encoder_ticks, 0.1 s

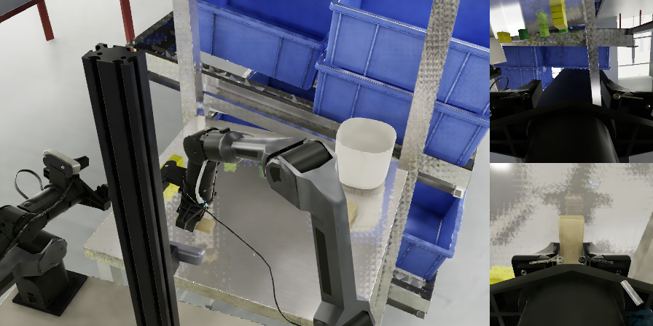R joints 59 110 -82 -3 54 -27, 210 65 58, 5 19 -98, -100 2 -5, 28. L joints -10 1 0 -3 11 10, 183 264 153, 97 -17 -15, 19 97 13, 85. Camera -555 -334 887, 74 27 -62, 34 -94 -1
2718,3299,1114,2014,2665,1736,28,1939,2059,2054,2009,2170,2165,85

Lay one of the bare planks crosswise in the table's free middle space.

2729,3341,1083,2024,2678,1713,15,1939,2059,2054,2009,2170,2165,85
